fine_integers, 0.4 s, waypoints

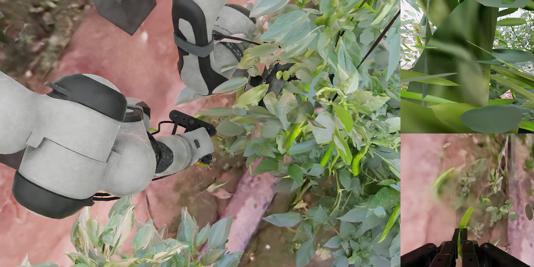R 399 -11 88, 6 34 -94, 98 17 12, 6. L 662 146 490, 99 4 11, 8 -91 -41, 9. Camera 566 -231 1431, -13 19 -97, 82 57 0
39942,-1146,8783,-18677,-22656,-4487,624,66167,14589,48996,-18592,3608,-20553,907

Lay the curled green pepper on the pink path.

26823,2236,7067,-14401,-22751,-5732,43,66647,15124,49025,-18915,3693,-20437,22
